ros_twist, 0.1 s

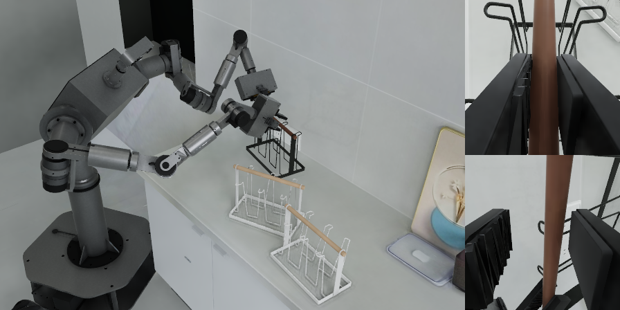R 554 188 235, 38 75 -54, -36 -42 -83, 38. L 482 271 212, 52 -44 -73, -67 -74 -3, 14. Camera 956 -1411 1213, -28 78 -56, 94 34 0

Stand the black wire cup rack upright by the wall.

right_twist: {linear: {x: -0.021, y: -0.027, z: 0.016}, angular: {x: 0.00, y: 0.00, z: 0.00}}
right_gripper: {position: 0.038}
left_twist: {linear: {x: 0.000, y: 0.000, z: 0.000}, angular: {x: 0.00, y: 0.00, z: 0.00}}
left_gripper: {position: 0.006}
